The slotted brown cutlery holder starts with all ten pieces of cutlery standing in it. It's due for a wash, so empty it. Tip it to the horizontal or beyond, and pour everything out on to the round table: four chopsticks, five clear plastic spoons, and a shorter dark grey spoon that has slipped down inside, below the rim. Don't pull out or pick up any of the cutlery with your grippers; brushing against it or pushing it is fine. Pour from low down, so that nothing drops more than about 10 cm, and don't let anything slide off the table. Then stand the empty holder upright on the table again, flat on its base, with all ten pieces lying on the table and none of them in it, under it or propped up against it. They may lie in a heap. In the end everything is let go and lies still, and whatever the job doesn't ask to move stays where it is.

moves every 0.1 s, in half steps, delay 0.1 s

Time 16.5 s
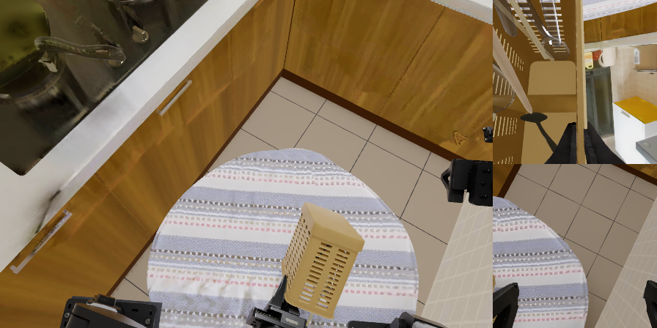C567 R599641302506589545600498491090 L522677263529524593406489532004

L505508533527488510497
L525500550523484510497
L535494566521478511497
L532496580520476515497
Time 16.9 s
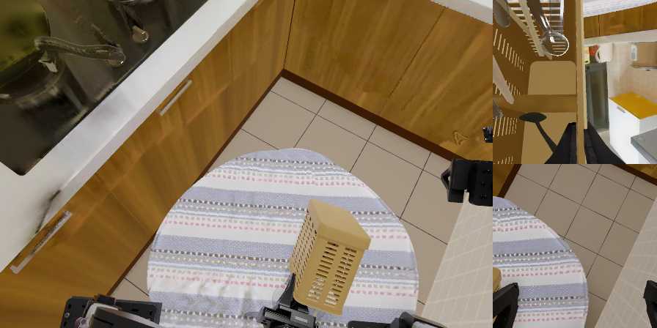C567 R599641302506589545600498491090 L527678266525522594404491528004

L530500583521476519497
L510506568520480525497
L508500568518480525497
L507494572518480527497
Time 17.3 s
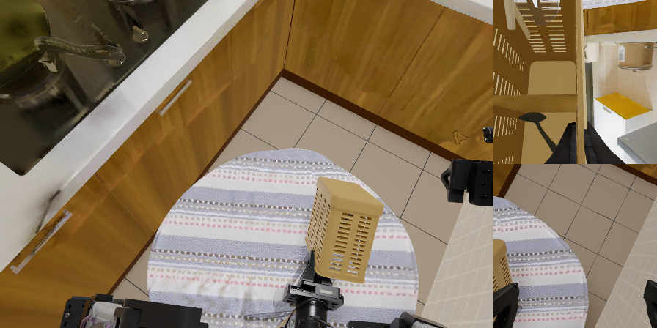C567 R599641302506589545600498491090 L538677277514521597401494516004

L500492567516482527497
L493492576516480529497
L489496571516482531497
L490498567516482531497
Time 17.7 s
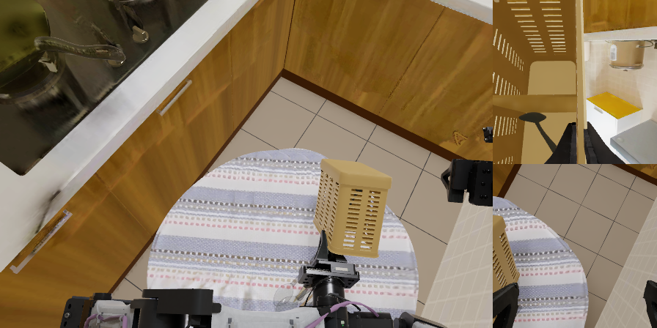C567 R599641302506589545600498491090 L542673286507520598400495508004

L483506548514486530497
L479510543514488530497
L476514539514488530497
L478516539514488530497
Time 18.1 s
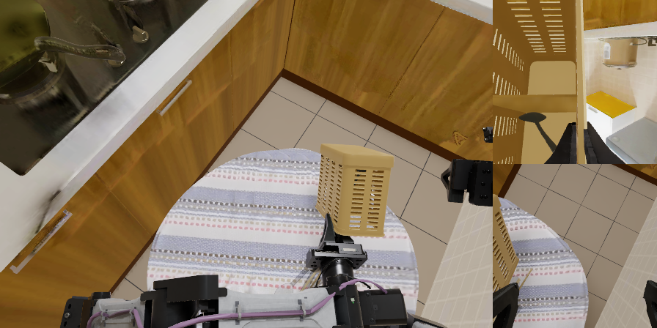C567 R599641302506589545600498491090 L544671293502520598400494503004

L478514539512488526497
L475516535512488528497
L475514531512490528497
L478516527512490526497
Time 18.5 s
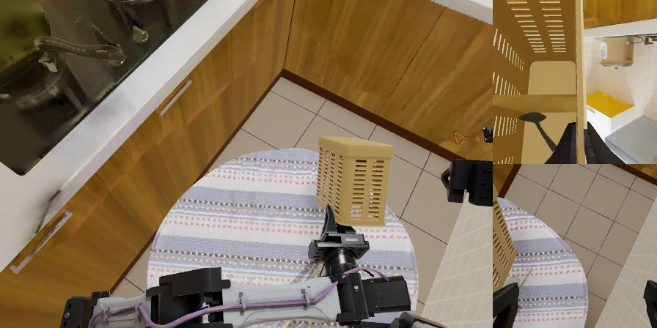C567 R599641302506589545600498491090 L545670298498520598400493499004

L473518528512490526497
L475516529512490526497
L474518522510492526497
L475518516510492526497
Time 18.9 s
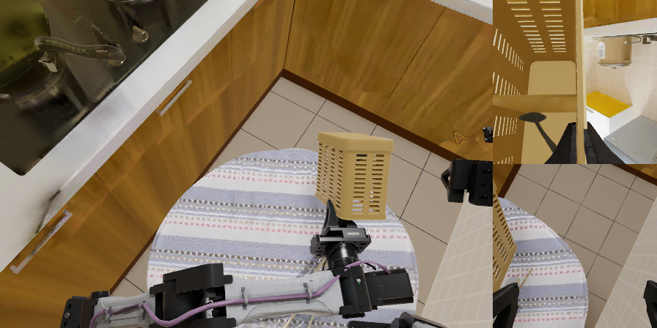C567 R599641302506589545600498491090 L545670301496520598400492498004

L476518513511494524497
L474518510511494524497
L472520510511494524497
L472520510511494524497
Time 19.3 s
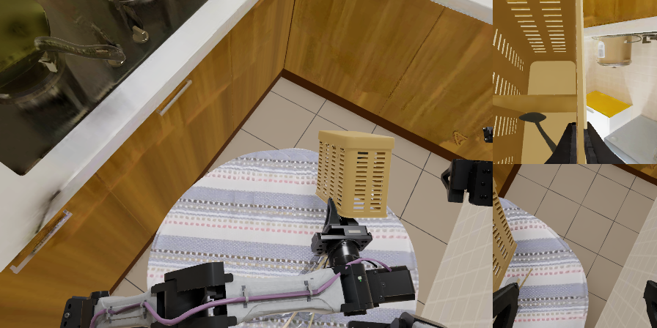C567 R599641302506589545600498491090 L546670301496519598400491498004

L472522510511494524497
L477522507507496519497
L485516504504496515497
L494504501501498506497
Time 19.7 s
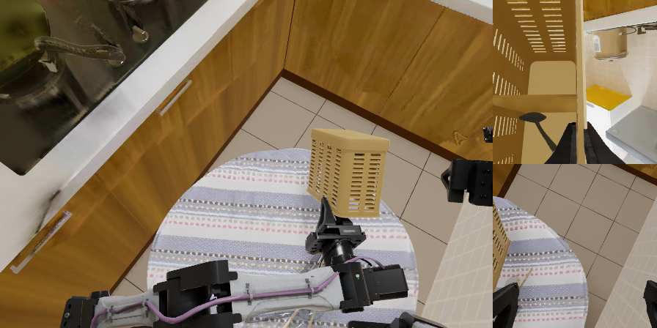C567 R599641302506589545600498491090 L543672302492515599402483495004

L500494500
L502486498
L504484499501500492497
L504484499501500494497
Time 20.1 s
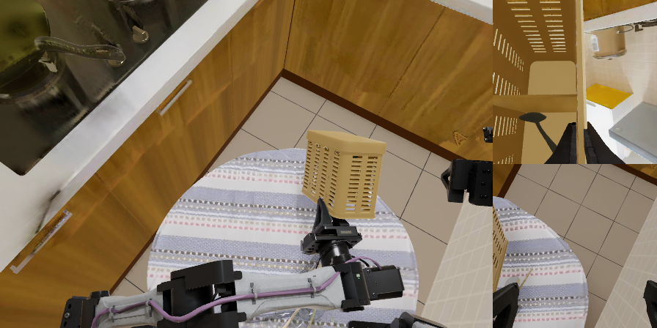C567 R599641302506589545600498491090 L542674302491514599402479494004

L504488499
L502492498
L500496498
hold
